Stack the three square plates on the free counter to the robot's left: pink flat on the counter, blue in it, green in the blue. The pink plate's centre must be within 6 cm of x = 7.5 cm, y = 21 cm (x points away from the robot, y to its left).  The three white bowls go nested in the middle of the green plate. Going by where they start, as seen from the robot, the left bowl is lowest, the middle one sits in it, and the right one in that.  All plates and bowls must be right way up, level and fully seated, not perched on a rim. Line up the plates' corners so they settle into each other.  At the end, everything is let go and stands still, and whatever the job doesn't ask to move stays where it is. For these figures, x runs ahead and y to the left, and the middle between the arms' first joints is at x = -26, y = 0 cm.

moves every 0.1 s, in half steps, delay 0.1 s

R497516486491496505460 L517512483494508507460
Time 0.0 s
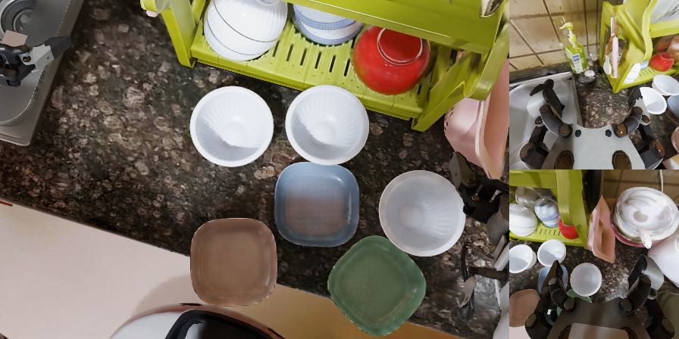C579 R574648283515554583599499484121e586662172 L436643328552523582585499447121e412675214

R493530470485492510460 L532524467488516513460
R492552450473488514460e530470459 L556542443479526523460
R489568436465482520460e539460449 L572554429473534529460
R496576425458480520460 L583560418469540533460e407472520
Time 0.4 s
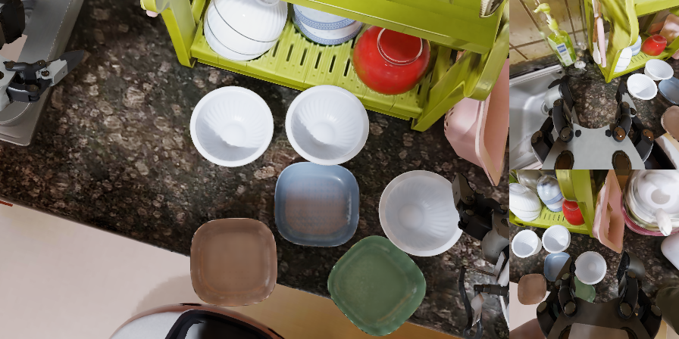C579 R569658274499569573599508494065e588659167 L446651318560542568574502433065e405673215

R497582422455482523463 L584562416468544535462e397462538
R492582422454482526479e522466462 L581568412465546539478
R490582421454480526491e536448459 L582562416466544536491
R496576427458482520500 L583556418468544535500e412416607
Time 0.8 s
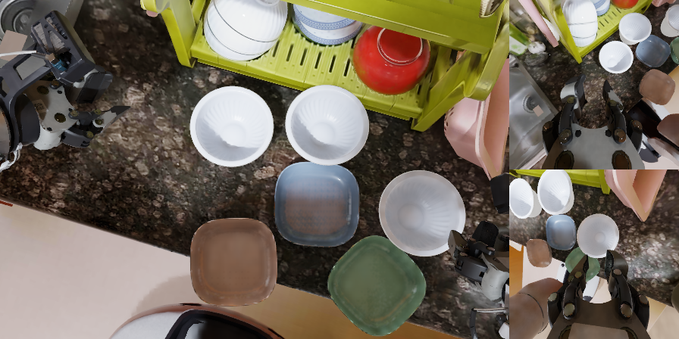C579 R566673258475585546596526504029e593653160 L463663300563569535551497414028e390664226

R494574432462482518500 L576562416468546540500e426396628
R494556449471488515500e524458485 L572564418468544540500
R499540462480492510500e524460489 L574564419467544538500
R503520480491496503500 L574558423470542535500e551418626
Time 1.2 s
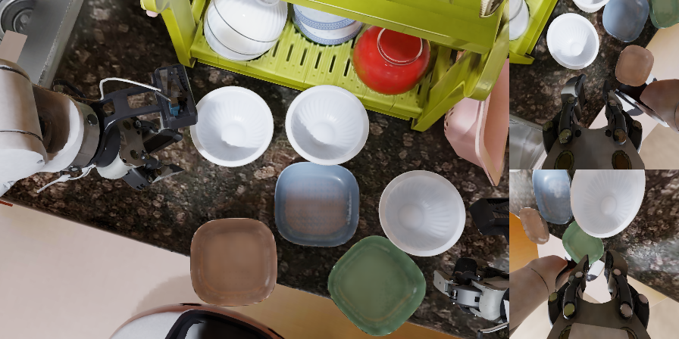C579 R564684247461589525592538507028e597645156 L479676282548588497524483404028e385648249

R504510492 L566554431474538533500e571426612
Re518464497 L550538450483528523500
Re525452497 L538526465489520517500
R507502495 L519514482495510508500e531482525
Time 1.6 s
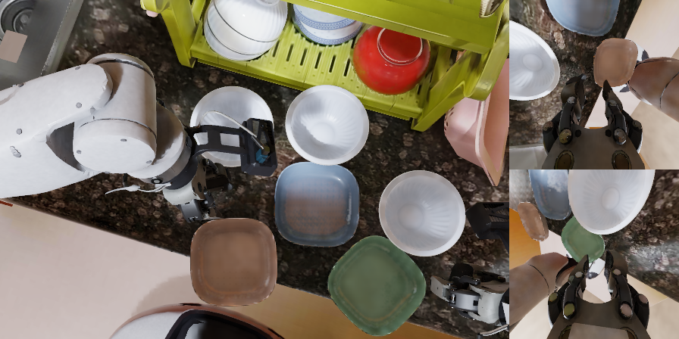C579 R564685246460588524592539507028e599641155 L490684271530592475508472404028e395639265

R506500498 L507504495
hold
hold
hold
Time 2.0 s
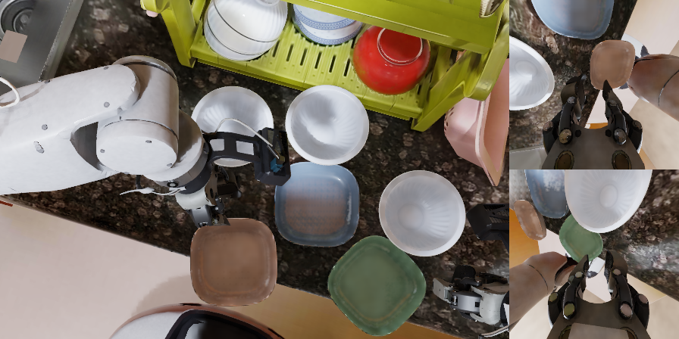C579 R565685246461589524592539507028e601638155 L491685270528593475507472404028e398637268

hold
hold
hold
hold
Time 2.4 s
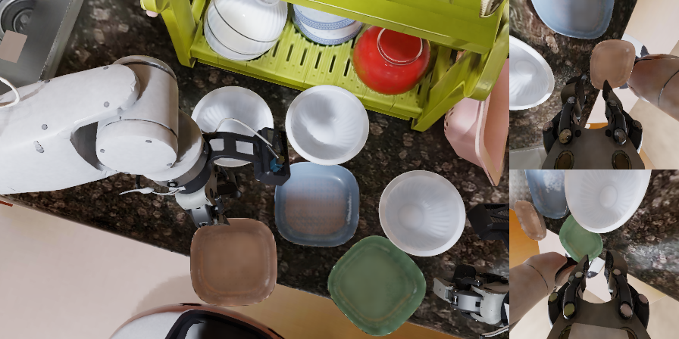C579 R565685246461589524592539507028e601638155 L491685270528593475507472404028e398637267

hold
L502520499
L501538497
L499562492
L500572487e494496500
L501562485498500501493e496486506
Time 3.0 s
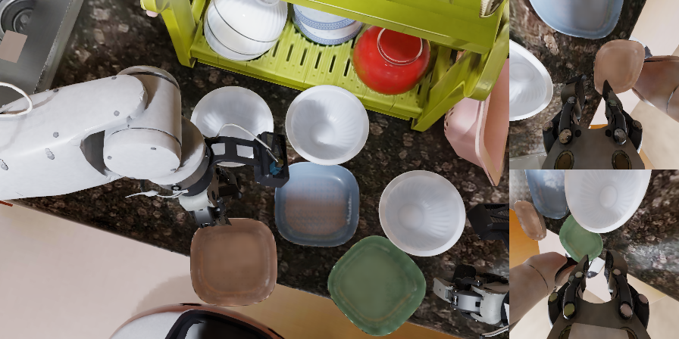C579 R565685246461589524592539507028e601638155 L492695269529592475507471404028e397638267

L495544491499500503493
L498522494500500500474
L499510496500500500478
L499504496500500500489e499484509
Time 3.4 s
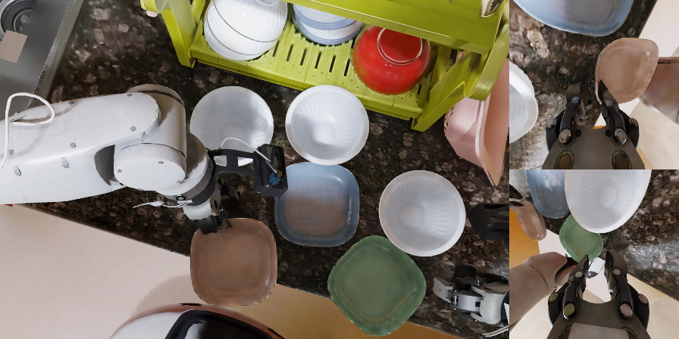C579 R565685246461589524592539507028e601638155 L491701269529592475508471405001e397637267

Le500484511
hold
hold
hold
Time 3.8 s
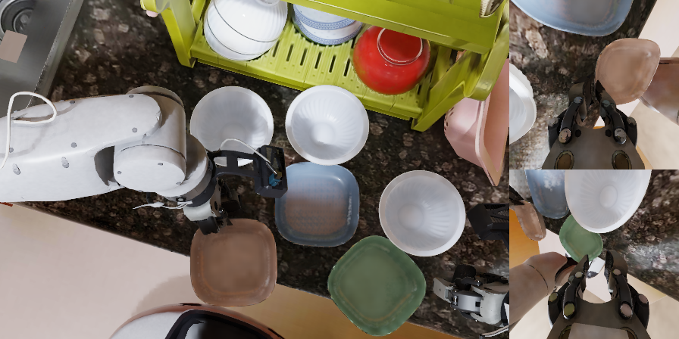C579 R565685246461589524592539507028e601638155 L491701268529592475508471405001e395635267

hold
L482492509501494502499
L464484518501488502499
L445484531500480500499
L436490539500474500499
L428496542500472500499e432464472
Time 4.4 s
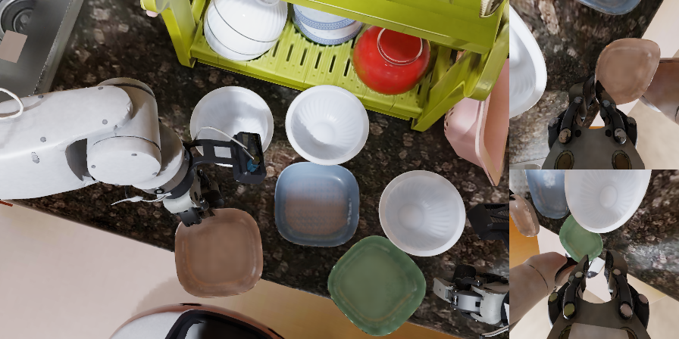C579 R565685246461589524592539507028e601638155 L481699274530593479521472406001e387631265

L430494541502472499499e436462471
L426494542502472499499
L428494542502472499499
L426496542500472500499
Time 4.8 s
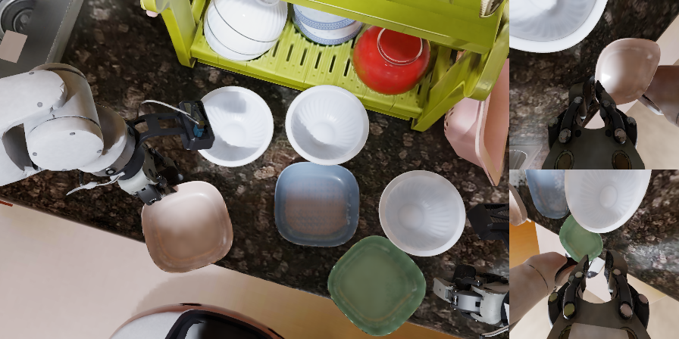C579 R565685246461589524592539507028e601638155 L466698282534593486539473412001e375625258

L427496540500472500499
L428496542502472499499
L428494542503472501499
L439494536501476502499
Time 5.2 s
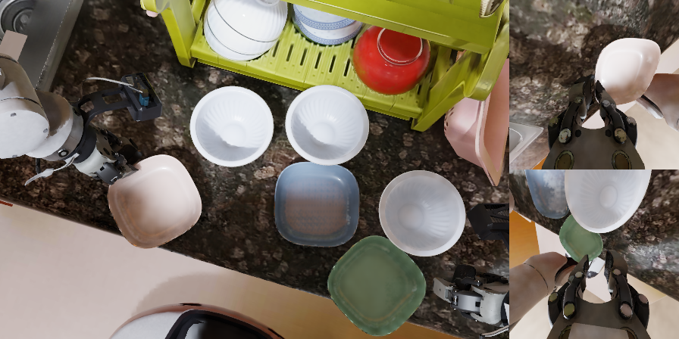C579 R565685246461589524592539507028e601638155 L451698290535593493555473421001e367619252

L452496531500480500499
L475498518501488497499
L492498507
L503498501
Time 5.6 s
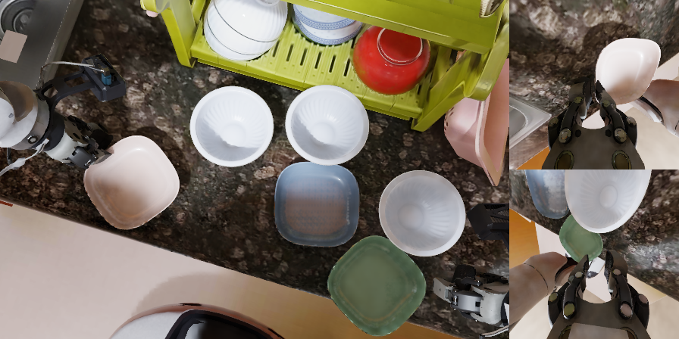C579 R565685246461589524592539507028e601638155 L444698294536593497562474426001e364616248

L504496500
L504496500
L505496502
L503498501
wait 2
L503512501
L503524501
L499522498499502503535
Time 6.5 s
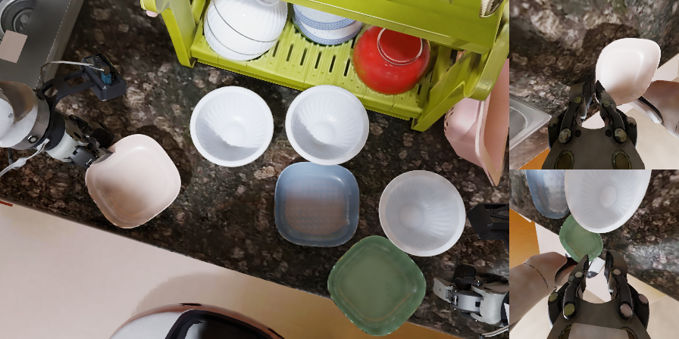C579 R565685246461589524592539507028e601638155 L445699295537593497562474426001e364616248

L499510496499502503535
L499504498500500500527
L500502500500500500508
hold
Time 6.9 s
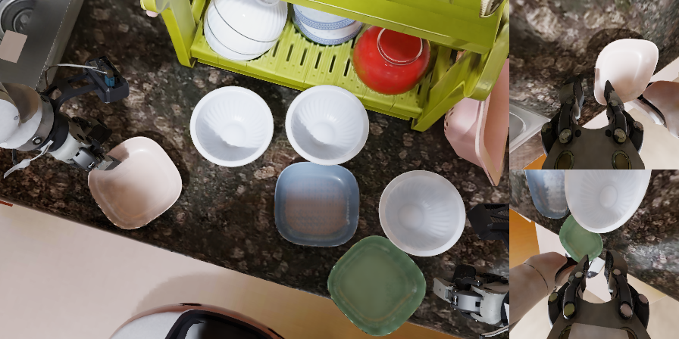C579 R565685246461589524592539507028e601638155 L445700295536593497562474426035e364617249

hold
hold
hold
L503478501500498500500
L506456504500496500500
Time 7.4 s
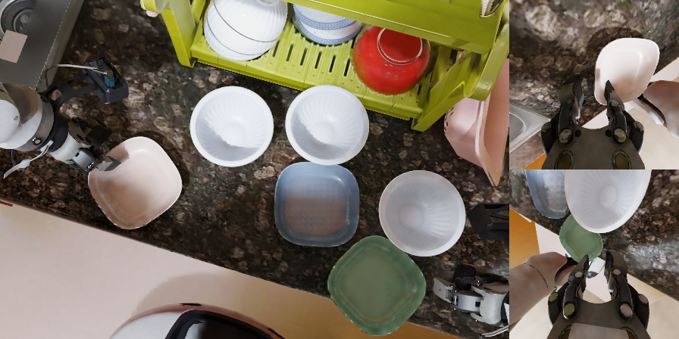C579 R565685246461589524592539507028e601638155 L445700294536593496562473426035e364617249

L550454490502478499500
L592468472501460497500
L624476450500458494500
L626478449500456496500
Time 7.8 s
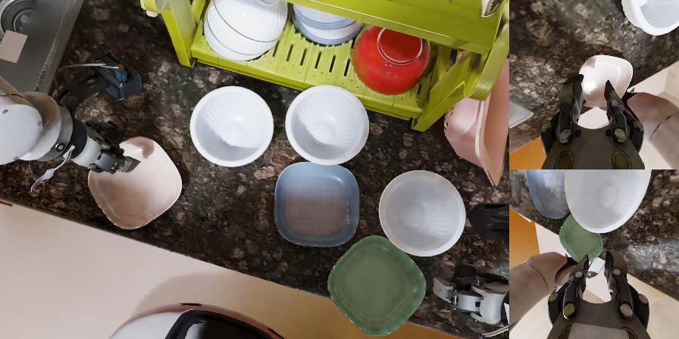C579 R565685246461589524592539507028e601638155 L459693291535593507579474445035e368620252

L628480444499456496495
L627480446497460491495e575536559
L580486464500476496500e563430577
L572488469503474503500
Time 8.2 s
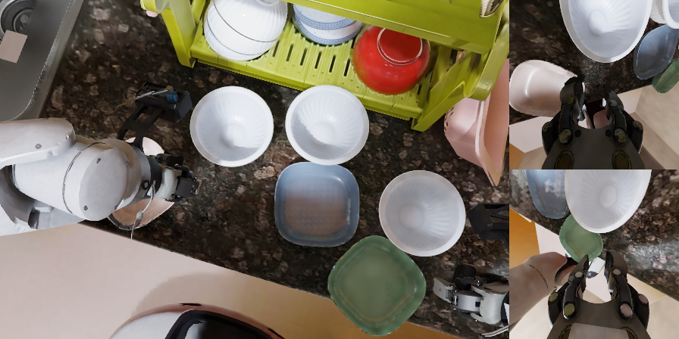C579 R565685246461589524592539507028e601638155 L483690280537592514590468469031e380623263

L588482474505456507500e645374602
L610482463505444507500e680422593
L616486457504436511500e706452579
L599490461506440515500e700454562
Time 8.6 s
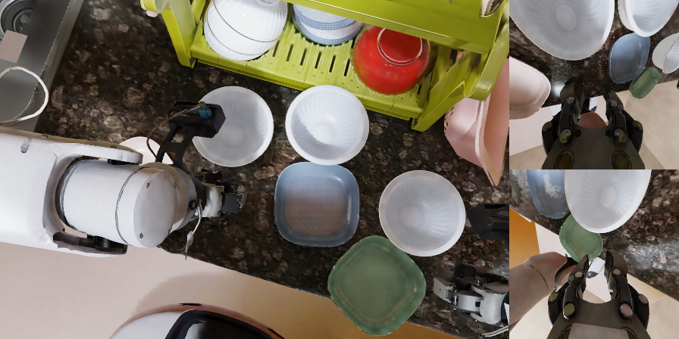C579 R565685246461589524592539507028e601638155 L498686276540590519592463486031e397612275

L580496462505446519500e690452547
L545500473506460521500e645460527
L518502485506476517500e593470515
L506500493505494509500e537486503
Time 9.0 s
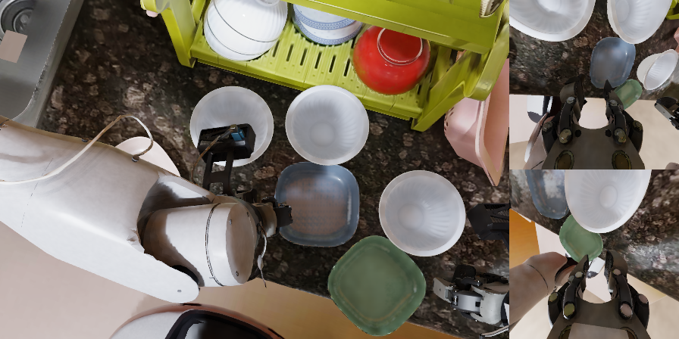C579 R565685246461589524592539507028e601638155 L508686271527592527595470507031e416607280

hold
hold
hold
hold
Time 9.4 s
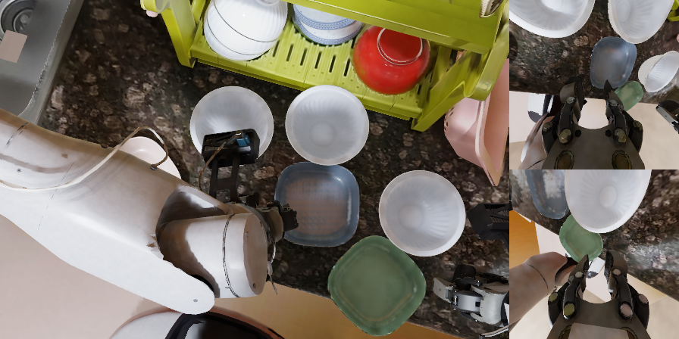C579 R565685246461589524592539507028e601638155 L508686271526592529595471507031e420607281

L501518502
L503536501
L501560497498500501494e519508499
L503570497498500501494e525506499
L503558501501502502492
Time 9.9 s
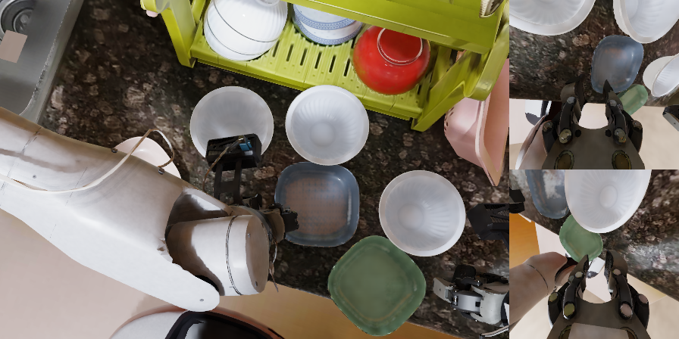C579 R565685246461589524592539507028e601638155 L509695272527592529595470507026e422609281

L504542500498500501495
L503524497498500501476
L501510497500500500478e515484501
L501504497500500500488e513480501
